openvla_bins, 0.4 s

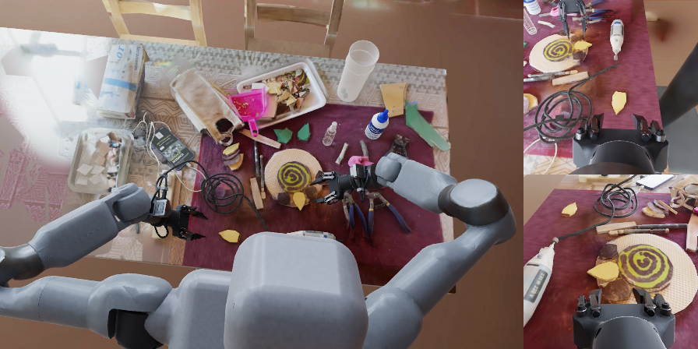R 173 61 1417, -66 25 70, -3 -95 31, 59. L -176 163 1294, 58 29 76, -6 95 -32, 55. Camera 1380, 2 -31 -95

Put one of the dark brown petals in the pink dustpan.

128 127 128 128 128 128 41 79 109 93 129 128 95 159
